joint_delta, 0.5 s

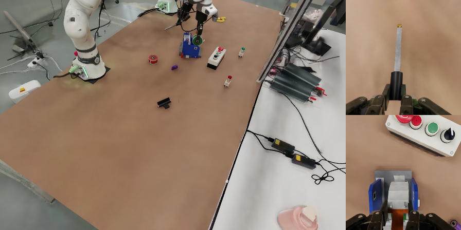R joints 42 38 7 -82 -4 120 26, 481 13 155, 1 0 -100, 43 -90 0, 35. L joints -61 -4 19 -165 -76 151 141, 225 242 72, -19 -52 -84, -93 36 -1, 20. Camera 859 -1163 863, -24 55 -80, 88 47 6

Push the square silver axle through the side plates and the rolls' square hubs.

R500500500500500500500465 L501479506489516504490480
